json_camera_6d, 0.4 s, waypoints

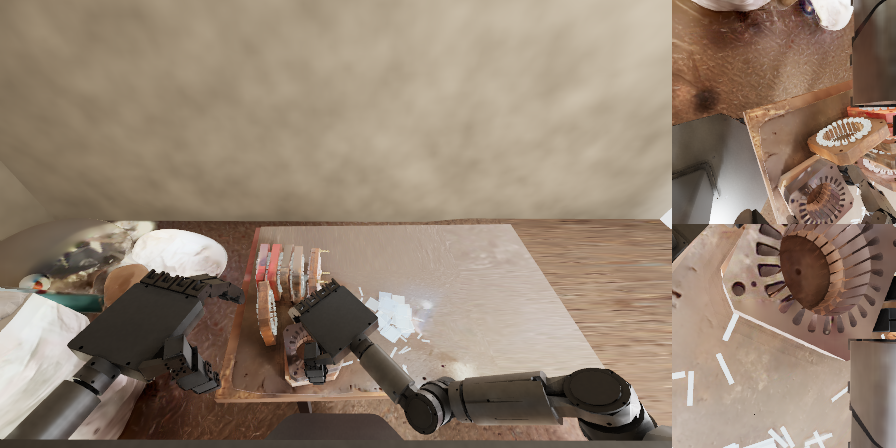R -42 296 703, -3 76 65, -10 65 -76, 98, tips -99 0 163, -169 -135 144, -137 -148 150, -52 -80 41, -34 -101 42. L -234 227 525, 11 77 63, -41 -54 73, 132, tips -106 20 158, -179 163 137, -155 185 137, -47 84 40, -29 104 40. Base. Camera 758, 1 -72 -70
{"right": {"position": [-0.042, 0.296, 0.703], "rotation": [0.995, 0.082, -0.057, -0.096, 0.646, -0.757], "gripper": 0.098, "thumb": [-0.099, 0.000, 0.163], "index": [-0.169, -0.135, 0.144], "middle": [-0.137, -0.148, 0.150], "ring": [-0.052, -0.080, 0.041], "little": [-0.034, -0.101, 0.042]}, "left": {"position": [-0.234, 0.227, 0.525], "rotation": [-0.907, 0.337, -0.252, -0.406, -0.544, 0.734], "gripper": 0.132, "thumb": [-0.106, 0.020, 0.158], "index": [-0.179, 0.163, 0.137], "middle": [-0.155, 0.185, 0.137], "ring": [-0.047, 0.084, 0.040], "little": [-0.029, 0.104, 0.040]}, "base": [0.000, 0.000, 0.000]}

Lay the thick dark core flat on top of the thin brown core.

{"right": {"position": [-0.043, 0.303, 0.698], "rotation": [0.995, 0.079, -0.057, -0.094, 0.645, -0.759], "gripper": 0.106, "thumb": [-0.101, -0.011, 0.161], "index": [-0.177, -0.142, 0.144], "middle": [-0.146, -0.156, 0.150], "ring": [-0.052, -0.080, 0.041], "little": [-0.034, -0.101, 0.043]}, "left": {"position": [-0.233, 0.227, 0.525], "rotation": [-0.907, 0.337, -0.252, -0.407, -0.545, 0.733], "gripper": 0.130, "thumb": [-0.105, 0.019, 0.158], "index": [-0.179, 0.163, 0.137], "middle": [-0.155, 0.185, 0.137], "ring": [-0.047, 0.084, 0.039], "little": [-0.029, 0.104, 0.040]}, "base": [0.000, 0.000, -0.001]}
